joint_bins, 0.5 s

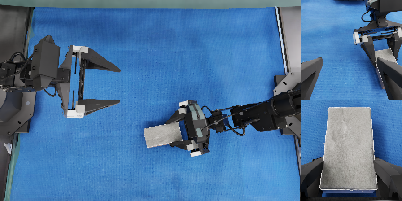R joints 12 19 50 1 -33 -1, -91 -47 21, -17 79 -59, 98 21 0, 46. L joints 1 -25 60 -1 -21 0, 2 96 206, 1 -94 -34, -100 -1 0, 68. Camera -135 8 676, 21 0 -98, 1 -100 0

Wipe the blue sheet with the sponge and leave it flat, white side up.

95 126 135 129 122 127 113 128 128 128 128 128 128 255
